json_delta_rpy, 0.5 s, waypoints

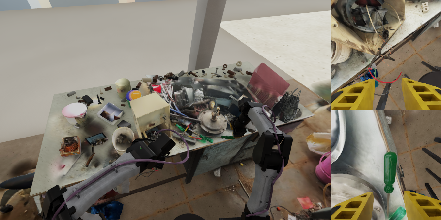R 455 -383 82, 11 1 -99, -99 3 -11, 37. L 260 88 190, 49 -4 -87, -33 -93 -14, 33. Camera -61 63 856, 67 -4 -74, -4 -100 2

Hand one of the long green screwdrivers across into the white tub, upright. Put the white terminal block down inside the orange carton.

{"right": {"position": {"x": -0.5, "y": -13.1, "z": -16.0}, "rotation": {"roll": -2.4, "pitch": 0.9, "yaw": -2.6}, "grip": 0.40}, "left": {"position": {"x": 38.8, "y": -59.8, "z": -26.7}, "rotation": {"roll": -5.1, "pitch": -4.1, "yaw": 6.5}}}
